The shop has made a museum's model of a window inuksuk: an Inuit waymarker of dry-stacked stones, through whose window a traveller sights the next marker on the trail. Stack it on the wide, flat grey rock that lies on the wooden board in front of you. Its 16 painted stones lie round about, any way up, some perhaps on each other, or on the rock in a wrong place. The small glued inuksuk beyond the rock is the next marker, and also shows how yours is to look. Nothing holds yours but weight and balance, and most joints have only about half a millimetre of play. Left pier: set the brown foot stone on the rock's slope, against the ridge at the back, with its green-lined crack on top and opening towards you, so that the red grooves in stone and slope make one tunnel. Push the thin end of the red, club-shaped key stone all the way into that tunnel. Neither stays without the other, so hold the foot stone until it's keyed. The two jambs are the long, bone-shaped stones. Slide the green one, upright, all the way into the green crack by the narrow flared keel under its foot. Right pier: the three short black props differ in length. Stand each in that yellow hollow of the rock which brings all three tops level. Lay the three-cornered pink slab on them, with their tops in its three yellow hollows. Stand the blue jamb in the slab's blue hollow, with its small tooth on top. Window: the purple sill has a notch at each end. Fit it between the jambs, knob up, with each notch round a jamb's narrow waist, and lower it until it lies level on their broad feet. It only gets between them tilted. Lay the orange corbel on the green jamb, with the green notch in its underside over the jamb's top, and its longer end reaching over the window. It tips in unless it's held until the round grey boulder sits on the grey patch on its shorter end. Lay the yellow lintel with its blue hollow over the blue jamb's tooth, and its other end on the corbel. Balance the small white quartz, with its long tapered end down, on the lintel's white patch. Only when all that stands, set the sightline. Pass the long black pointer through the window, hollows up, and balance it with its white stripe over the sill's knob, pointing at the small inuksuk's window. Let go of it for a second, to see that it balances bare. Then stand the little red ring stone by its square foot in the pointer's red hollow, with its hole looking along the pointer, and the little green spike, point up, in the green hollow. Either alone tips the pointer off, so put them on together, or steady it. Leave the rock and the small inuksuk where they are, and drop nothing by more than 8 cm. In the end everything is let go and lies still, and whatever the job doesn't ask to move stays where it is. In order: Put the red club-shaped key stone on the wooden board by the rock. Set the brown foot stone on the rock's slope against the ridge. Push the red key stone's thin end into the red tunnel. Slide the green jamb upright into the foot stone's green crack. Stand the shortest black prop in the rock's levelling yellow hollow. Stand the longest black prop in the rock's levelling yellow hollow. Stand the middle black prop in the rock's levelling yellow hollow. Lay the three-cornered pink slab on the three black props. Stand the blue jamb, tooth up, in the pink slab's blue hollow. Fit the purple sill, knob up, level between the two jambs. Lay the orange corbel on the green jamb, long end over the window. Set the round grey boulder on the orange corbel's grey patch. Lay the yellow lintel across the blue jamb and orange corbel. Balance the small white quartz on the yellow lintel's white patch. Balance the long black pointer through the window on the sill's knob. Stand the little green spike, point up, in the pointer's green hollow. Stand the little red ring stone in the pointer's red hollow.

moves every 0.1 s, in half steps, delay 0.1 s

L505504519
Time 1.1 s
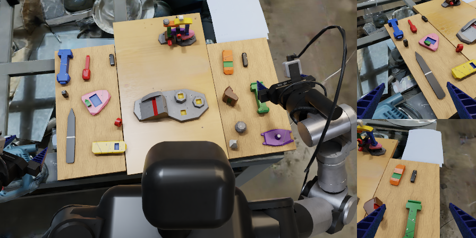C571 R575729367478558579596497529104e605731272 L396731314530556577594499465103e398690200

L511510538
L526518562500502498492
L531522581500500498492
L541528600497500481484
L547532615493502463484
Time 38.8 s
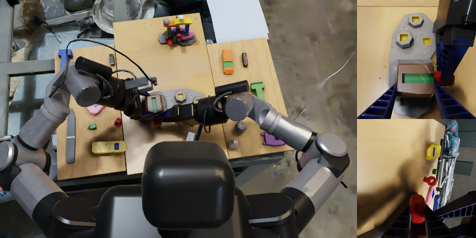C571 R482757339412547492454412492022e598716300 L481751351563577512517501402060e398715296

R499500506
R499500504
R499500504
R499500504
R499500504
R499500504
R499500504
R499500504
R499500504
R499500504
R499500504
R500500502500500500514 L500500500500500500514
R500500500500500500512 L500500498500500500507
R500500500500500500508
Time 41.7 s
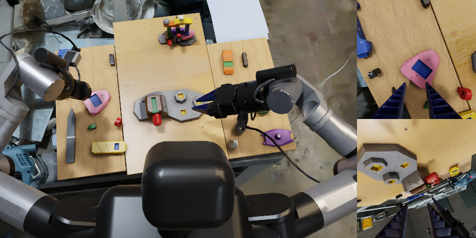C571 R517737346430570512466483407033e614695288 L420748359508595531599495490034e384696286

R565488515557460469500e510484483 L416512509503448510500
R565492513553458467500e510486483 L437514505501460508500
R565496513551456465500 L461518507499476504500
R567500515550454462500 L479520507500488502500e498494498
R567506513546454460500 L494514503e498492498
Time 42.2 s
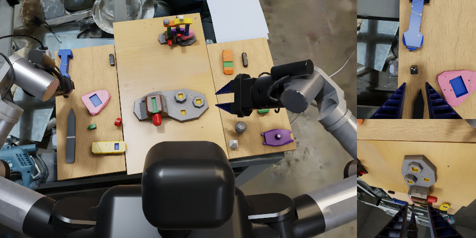C571 R532734350444580524506532406033e617690284 L406752362493594533598501521034e383695284

R567508513544454460500 L494502499
R565514511542450457500 L498496502
R565518511539450455500 L498496500
R565522511535450454500 L498496500
R565526511533448452500
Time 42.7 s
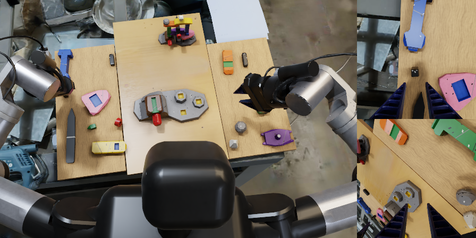C571 R549738353463586536562551441033e618685281 L405753362492594533598501522034e383694284

R565532511529448451500e503502492
R565538509525448449500e503504490
R561540508521450448506
R562544506519450448506
R550546507514460459500
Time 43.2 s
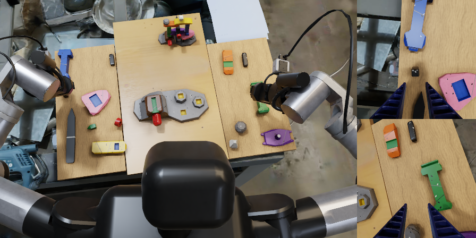C571 R568747358486587548599516499038e619685278 L405753362492594533598501522034e383694284

R538544505508470469500
R521540507503482480500 Le496488497
R509536507499492490500 Le496488497
R505520505
R502506500
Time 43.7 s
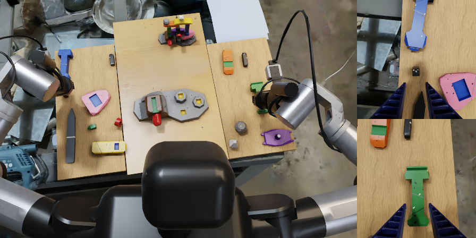C571 R573755360493587549599500514039e619688279 L405753362492594532597501522034e383693283

hold
hold
R504504499
R504504499
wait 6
R497518510 L497520506
R495534522 L496540514500498500500
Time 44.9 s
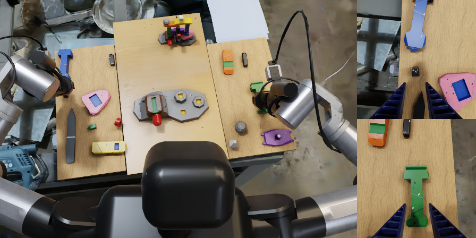C571 R574757361494587550599499514039e619690279 L405753363492594534597501522034e383694284

R493540521 L496552512
R495536522 L496548512
R496526516 L497534508
R497516510 L500522502
R497506506502500500492 L500510500500500500492
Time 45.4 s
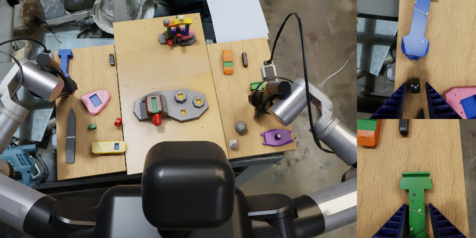C571 R573765365493587549599499514039e617696283 L404762366491594533597501523034e384698285

R496500501500498500492 L500508498500500500492
R496500499500498500484 L500504498500500500484
R498498502500500502484 L500502498498500500484
R498500500500500502484 L498502498498500500486
R498500500500500500486 L500502500500500500489
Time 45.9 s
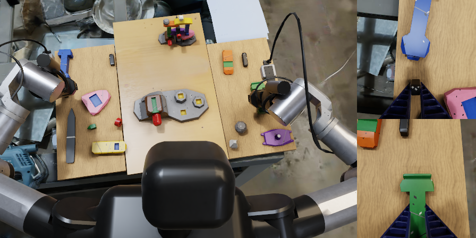C571 R573765366493587550599500515022e617697283 L404763366491594533597501524016e384698285

R498500500500500500492 L500502500500500500493
R498500498500500500492 L500502498500500500493
R498500498500500500492 L500502498500502500493
hold
hold
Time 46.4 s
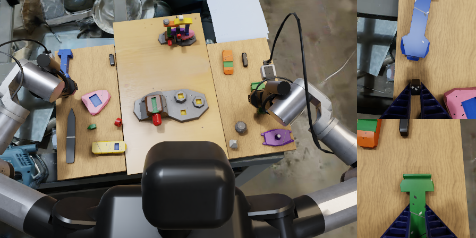C571 R573765366493587550599499515022e617696283 L404763366492594533597500523015e384698285

hold
R498486500
R498474500
R474454496496508514490
R451442487490516527490
R420434481482528542490
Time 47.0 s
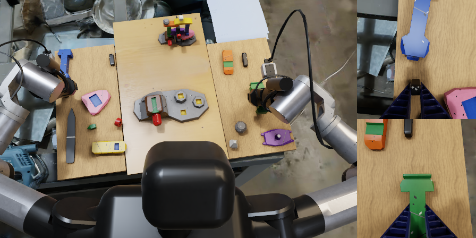C571 R567758363487588545599510508022e616695284 L404763366492594533597500523015e384698285

R397434472475536553490
R383440468470538556490
R384446466464540556490
R380452465458538555490e473540535
R380454465454538552490e469546534
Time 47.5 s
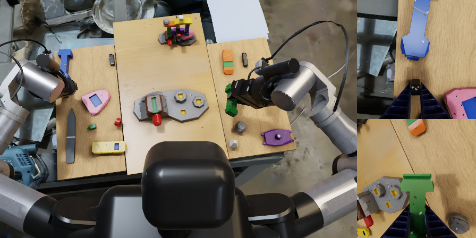C571 R537744353456586526577551462022e612699291 L404763366492594533597500523015e384698285

R378460461449536549490
R380466461445534545490
R380476461440532540490
R380480459438528538490
R380486459435526535490
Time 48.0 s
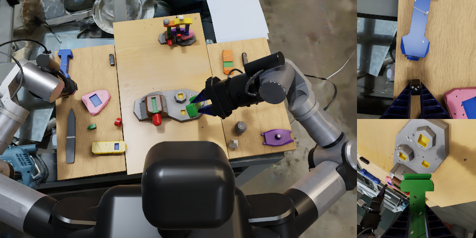C571 R509737343431572505539543419022e603709298 L404763366492594533597500523015e384698285

R382492460431524533490
R403500469442516524490
R424508479455510518490e450548509
R454514500472506510490e461536505
R474520511487504504490
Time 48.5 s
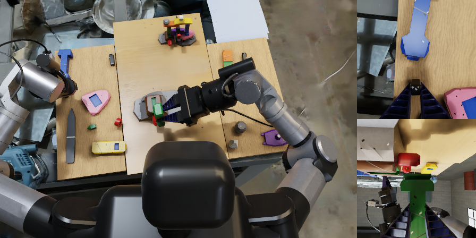C571 R483737335415551485518501402022e591721302 L404763366492594533597500523015e384698285

R490512511
R495500503
R500498502
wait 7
R499498504
R499498506500498500490
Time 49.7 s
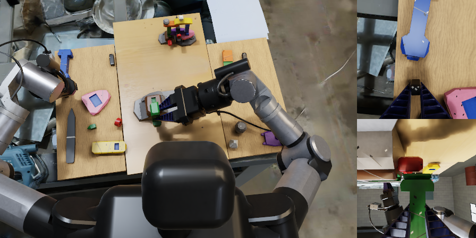C571 R482739337415550485517499401022e589723302 L404763366492594533597500523016e384698285

R499498508
R499498508
R501500506
R499500504
R499500504
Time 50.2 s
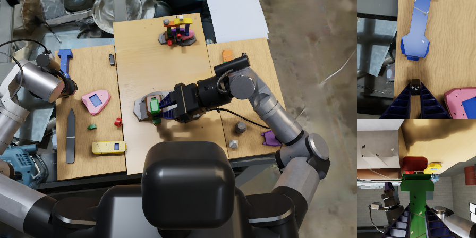C571 R482739338415550485518499402022e587723304 L404763366492594533597500523016e384698285

R499500504
R499500506
R497500506
R499500506
R499500504
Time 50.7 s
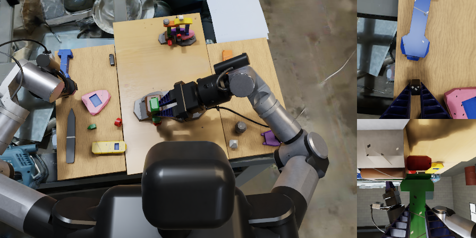C571 R481738340415550485517500402022e587722304 L404763366492594533597500523016e384698285

hold
hold
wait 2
R496502512500498500490
R494502525
R495500534
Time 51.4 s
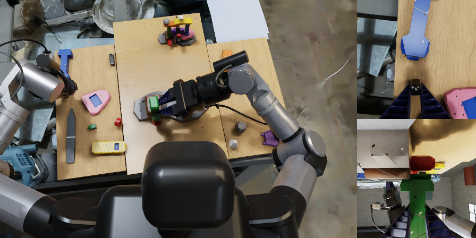C571 R481739342415550484519500402022e585722306 L404763366492594533597500523016e384698285

R496500532
R496500532
R496502532
R497502524
R498500514
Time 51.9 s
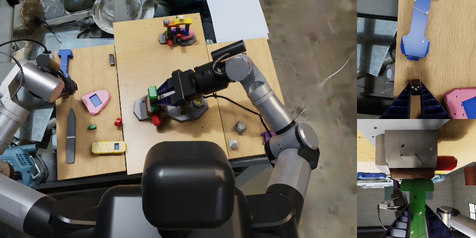C571 R480739350415550484518500402022e580720310 L404763366492594533597500523016e384698285

R499500508
R499500506
R499502506
R499500506
R499500504
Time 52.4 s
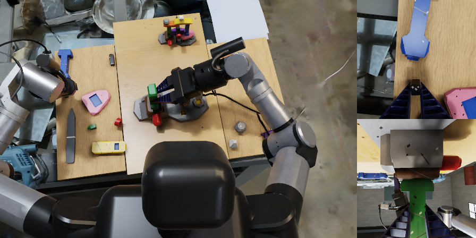C571 R479739351415550483519499402022e578719311 L404763366492594533597500523016e384698285

R499500504
R499502504
R499502504
R499500506
R499500506
R499500504
R499502504
R499502504
R499500506
R499500506
R500500502500500500514 L500486500
R500500500500500500512 L500470500
R500502500500500500508 L508440513
L515416524
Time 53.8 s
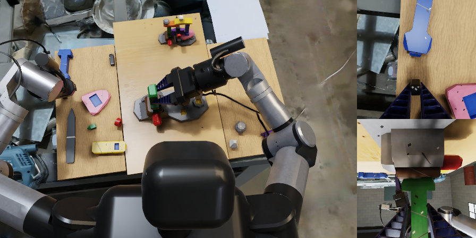C571 R479738351415550483519499402033e578719311 L404759364491595531597502523016e386696287

R516492502 L529394536
R531484506 L541380542
R539480509 L557376544
R537480509 L563378543
R552490517519500495500 L577384541504504499490
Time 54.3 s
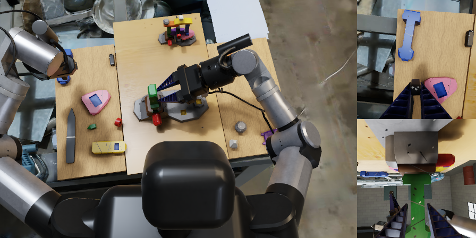C571 R485735352415550483520499402033e582717311 L412735371491595531597502523016e393688297

R565500527538498491500 L584388536504504499490e566430551
R578512533555494485500 L597404529e569430544
R586522538567492479500 L603412526504502499490
R587526540570490475500 L621440515
R586528536569488471500 L626458507504502499490
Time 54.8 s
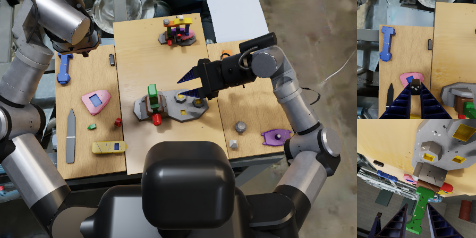C571 R504737360423564505528540413033e593713306 L436712378492594532598501521016e410675310

R586528536567486467500 L630492498
R586526536566484463500 L629512489504504501490
R586526538560482458500e533494466 L624534483504506501490e550496515
R584526536557482453500e531496468 L620544478504506501490e547496512
R584526536553482451500 L608556477
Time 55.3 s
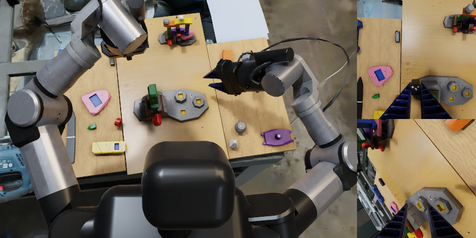C571 R526745371444574538559567455033e604710297 L467716375493594533598501520016e426672316

R586526534552482447500 L609564473
R584528534546482442500 L601574469
R582530532543480439500 L597580469500504498490e549518509
R582530532537482438500 L587580470e546514506
R581532529533484438500 L577574472
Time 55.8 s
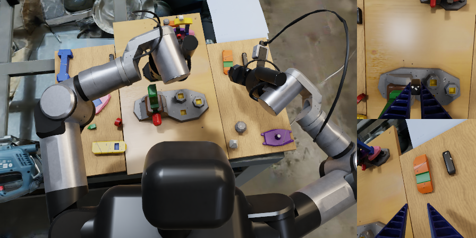C571 R552752383478571567595532497033e610707290 L495738367493594533598501518016e440679320

R563526527525486449500 L560562478
R548526521516492460500 L541554483
R529522522509496477500e489522505 L523538493502502498490
R511524520504498488500e487524506 L517530494
R508514513 L510512499e504494499
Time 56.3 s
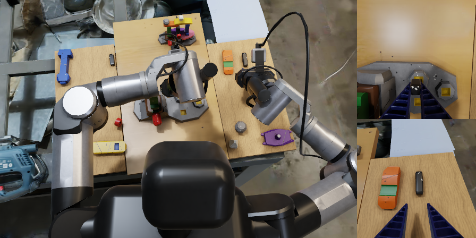C571 R563758390494564576600501507033e610709289 L503752363493594534599501517016e446684321

R502506502 L510500499e504488499
L507488505
L506490503
L506490503
L505492505
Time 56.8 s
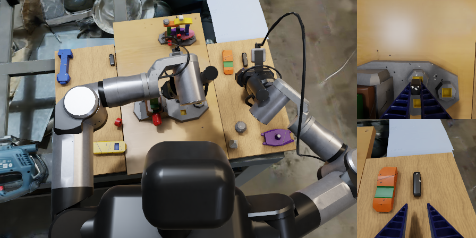C571 R563758390495564576600500507033e610710289 L503754363493594533599501517016e447684321

L507492505
L508492503
L508492503
L508492503
L508492503
L508492503
L508492503
L506492501
L504494501
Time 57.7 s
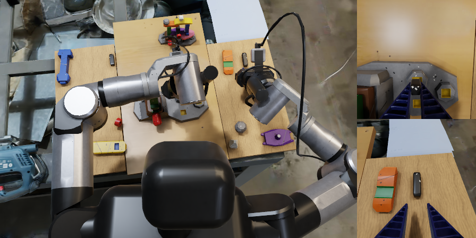C571 R563758390495564576600500507033e609710289 L504753363493594534599501517016e447684321

L502496500
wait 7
R500512516 L502504500
R498526532 L502508498
R495530536 L500512498
R497526536 L501516496
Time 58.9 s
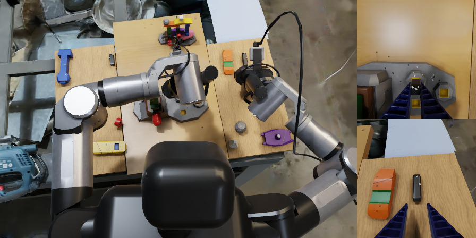C571 R563762394495564576600500507033e607712291 L504753363494594535599500517016e447684321

R498518526 L501514496
R500510516 L503514496
R499504508 L502514498
R497500504 L500514498
R498500502500500500492 L498512498e502496500
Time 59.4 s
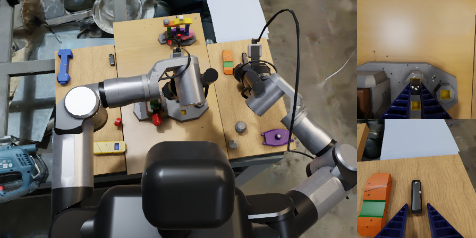C571 R563765399495564576600500507033e604714294 L504755363494594535599500517016e447685321

R498500502500500500492 L500512498e502496500
R500500502500500500484 L500506500
R500500502500500500484
R498500502500500500487
R498500500500498500489
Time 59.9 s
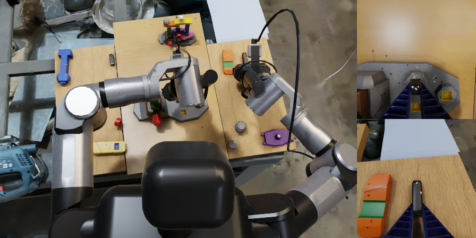C571 R563765399495564577600500507016e604714294 L504756363494594534599500517016e447684321

R498500500500498502493
R500500500500500502493
R500500500500500500493
hold
R500484500 L500502500500500500514
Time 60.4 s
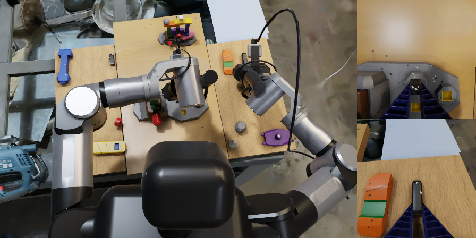C571 R562765399494564576600500507015e605714294 L504756363494594534599500517016e447684321

R500468500 L500502500500500500513
R481448489492506515490 L500500498498500500509
R461442474483512532490
R441438460473518547490 L501484496
R429444446464524558490 L501470490
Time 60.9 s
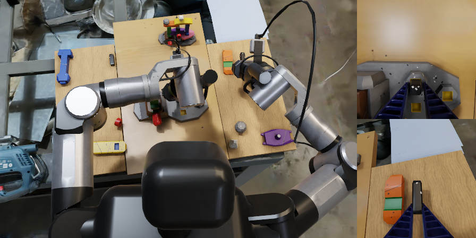C571 R557757393488571569599517499015e605710296 L504757362494594534599500517027e447684321

R423448443460528557490 L503458490
R423456441456530555490 L503458490
R423464441453532550490e470512524 L495442495
R423470441451532548490e466518524 L486426502
R419476440447532545490 L472400516
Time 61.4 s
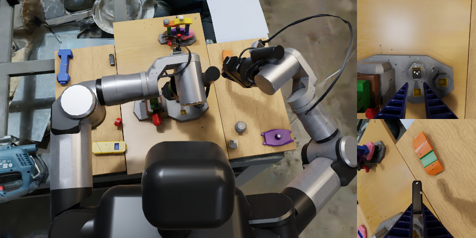C571 R535746374462584539569554452016e599710301 L503744360494594533599501517027e445677320

R426482439444534539490 L461386523
R424488439441534534490 L449380533e470428480
R424494439437532532490 L443386535e473432478
R424500439436532526490 L427394545
R426504439436532522490 L421404544
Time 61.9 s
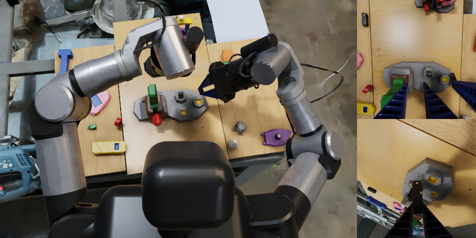C571 R517745359445583509535533412015e592714306 L491719366494594533599501516027e439665316

R440514449447522515490e481512505 L406432552
R457522462458516508490e490508503 L397458557
R476526481477510503490 L393508556498498500500
R485528490492502503490 L398546553
R494518497 L409580544
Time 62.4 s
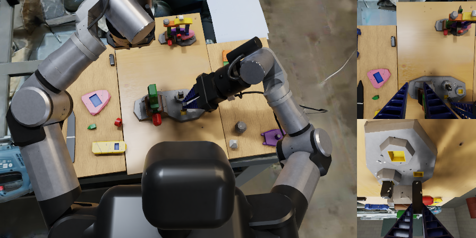C571 R505749349437577489517500401015e587718307 L467710380494594534599501515027e430662314

R498504500 L422592538
R498498502 L435606529
L440610528
L446610523498502500506
Re508492501 L453604520498500500506
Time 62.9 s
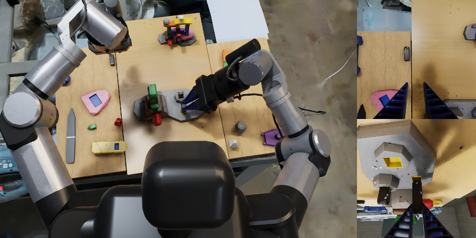C571 R505751348437577488517499401016e587719307 L449736390494594534599500515028e419675315

Re508490501 L466584515
L478566511
L491546509
L493534507
L497516506
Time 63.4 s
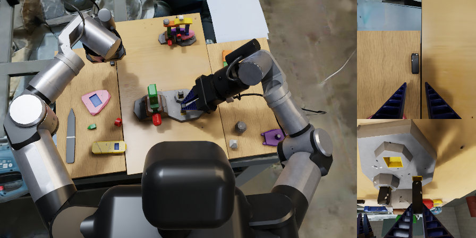C571 R504751349437577489517499401016e588717307 L443754394494594533599500516032e417684315

L498504502
hold
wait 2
R500504498 L499518506
R500506498 L498538514
R502510498 L496548514
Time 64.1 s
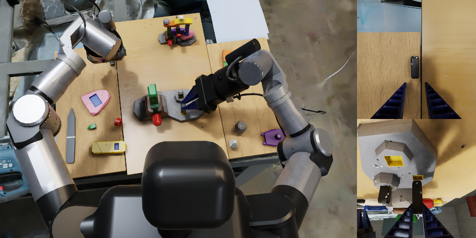C571 R504751349437577489517499401016e588718307 L443759395495594533599500515032e419686316

R502512500 L494542513
R500512500 L495530509
R500510498 L497520506
R500510498 L498508502
R500510498
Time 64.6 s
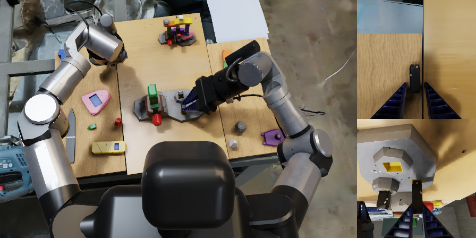C571 R505753349437577489517499401016e588718306 L442766398494594533599500516032e422690317

R498510500 L498500500500500500492
R500510500 L498500500500500500492
R500508500 L498500500500500500484
R500506500 L498500500500500500484
L498500500500500500487
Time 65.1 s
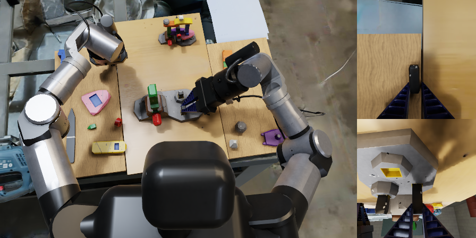C571 R504755348437577488517499402016e588719306 L443766398495594533599500515018e422690317

L498500500500500500489
L498500500500500500493
R500502500500502500514 L498484500500500500493
R500502500500502500513 L498468500500500500493
R500500500500500500509 L495456479501510492490
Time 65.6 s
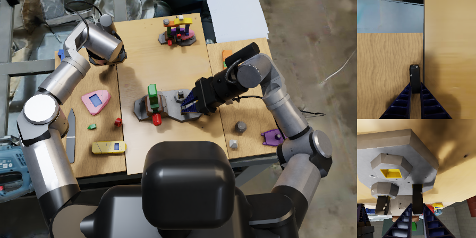C571 R504755348437577489517499401022e588719306 L442765397494594533599501515016e419690316

L492456456500520484490
R518478502 L491466420501534476490
R536458505 L504472396505548466490
R523446493516482502500 L515474379507552463490
R502448474532464504500 L529474375509552461490
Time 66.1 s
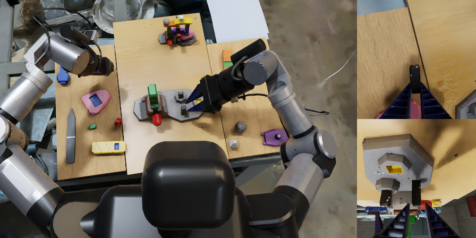C571 R509749348437577489522504403027e590717306 L442754376530590532595476481016e395685298

R480450457544450506500 L547474377514550459490e427508397
R471452448550442507500 L555476382515544462490e444508406
R465454443552438507500 L570476386517542462490
R465456443553438507500e500476512 L575476393519538464490
R465456443552438505500e498472514 L583480398519534466490
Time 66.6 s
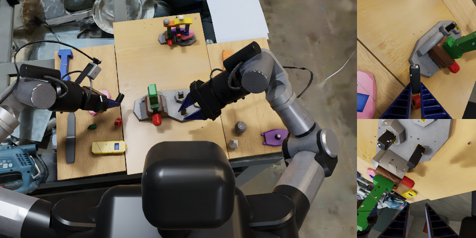C571 R503738336438578491561541432027e590714307 L456747348568570524567454442016e380685277

R467458443552438503500 L588482403519532466490
R471466450542448504500 L591482410517528468490
R475476460534460503500 L592482418516524470490
R477494475522474501500 L579484436513518476490e498554488
R476510485512486502500e495490505 L561488454510512483490e501554490
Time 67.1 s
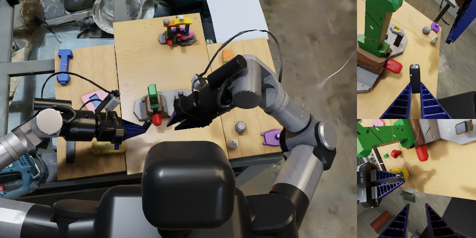C571 R495730324439579493579560485027e588709311 L479742325589544513535452420015e377690269

R487510492504494501500e504488501 L544490472508508487490
R501504496 L535492479505506491490
L517494490
L507496495
hold
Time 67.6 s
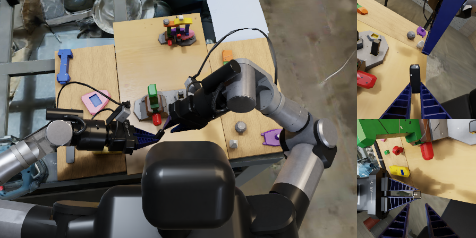C571 R493731323439579493579561491027e587709311 L488741319593536510527454416015e377698268

hold
R488514496
R476528495
R475534492
R476532495
R482524496
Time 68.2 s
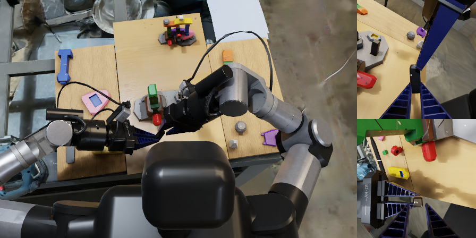C571 R488736322439579493579561491027e585711312 L488741319593536510527454416015e377698268

R488516496
R494508499500500498492
R498504500500500498492
R500500502500500500485
R500500502500500500487
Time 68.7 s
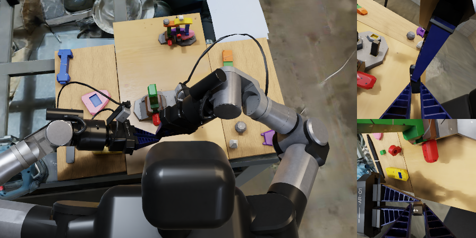C571 R486739321440579493580560491018e584712312 L488741319593536510527454416015e378698268

R500500500500502500489
R500500500500502500493
R500500500500500500493
R500500502500500500493
hold
